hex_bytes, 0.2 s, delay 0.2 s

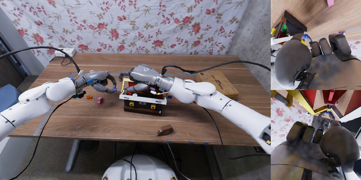R -61 451 464, -72 67 18, 44 65 -62, 31, tips -41 -141 236, -40 -181 236, -13 -138 139, 5 -143 129, 24 -149 124. L -115 515 491, 52 86 -1, 4 -1 100, 12, tips -52 157 221, -52 177 222, -25 148 130, -6 153 123, 13 163 111. Camera 617, -1 73 69, 100 1 0

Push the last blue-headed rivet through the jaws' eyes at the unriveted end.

800800800800800800A6D80080080080080080080080080080080080080080080080B8007FE800800800FFF800800800800800800800800800800800800800800800
